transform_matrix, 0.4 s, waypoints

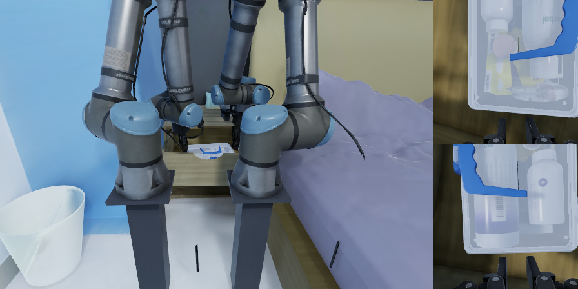R 401 -161 -59, -4 14 -99, 98 17 -2, 23. L 362 76 -57, 26 -6 -96, -95 -19 -25, 24. Camera -563 -1 375, 91 -7 -40, -6 -100 3
right matrix: -0.169 0.985 -0.043 0.401 0.976 0.173 0.135 -0.161 0.141 -0.019 -0.990 -0.059; gripper: 0.023
left matrix: 0.171 -0.950 0.261 0.362 -0.979 -0.193 -0.060 0.076 0.107 -0.246 -0.963 -0.057; gripper: 0.024

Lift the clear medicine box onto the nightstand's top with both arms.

right matrix: -0.169 0.985 -0.041 0.399 0.975 0.173 0.137 -0.163 0.142 -0.017 -0.990 -0.061; gripper: 0.024
left matrix: 0.167 -0.941 0.294 0.361 -0.979 -0.193 -0.061 0.079 0.114 -0.278 -0.954 -0.060
